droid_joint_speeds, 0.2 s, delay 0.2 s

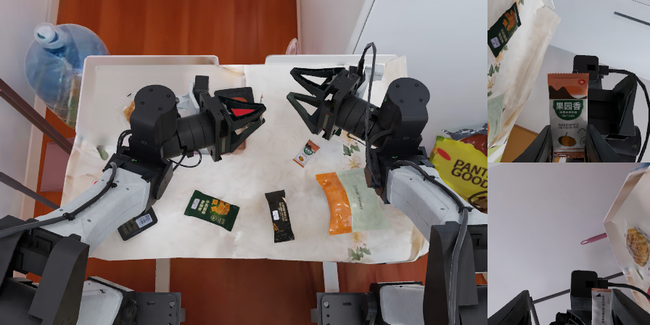R joints 3 85 33 40 -52 95, 362 -81 189, 56 82 -13, -29 5 -96, 54. L joints -19 85 34 33 46 -95, 317 -12 173, 38 -90 -21, 36 -7 93, 24. Camera 1 1 864, 32 1 -95, 0 -100 -1

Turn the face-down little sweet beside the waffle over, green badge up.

[0.01, -0.01, -0.02, 0.02, 0.00, -0.01, 0.00, -0.13, 0.01, 0.16, -0.67, -0.60, 0.39, 0.80]
